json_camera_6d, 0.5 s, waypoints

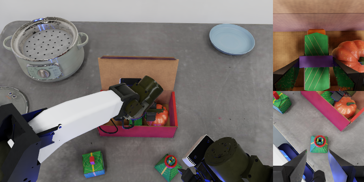R 123 183 544, -43 13 89, 70 -58 42, 37. L -3 73 728, 2 19 98, 100 1 -2, 54. Camera 689, 1 -57 -82
{"right": {"position": [0.123, 0.183, 0.544], "rotation": [-0.571, -0.806, -0.154, 0.700, -0.576, 0.421], "gripper": 0.037}, "left": {"position": [-0.003, 0.073, 0.728], "rotation": [0.019, -0.983, 0.185, 1.000, 0.015, -0.024], "gripper": 0.054}}

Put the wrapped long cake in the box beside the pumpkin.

{"right": {"position": [0.123, 0.183, 0.544], "rotation": [-0.572, -0.806, -0.153, 0.700, -0.577, 0.421], "gripper": 0.036}, "left": {"position": [-0.007, 0.074, 0.730], "rotation": [0.021, -0.984, 0.177, 1.000, 0.022, 0.009], "gripper": 0.060}}
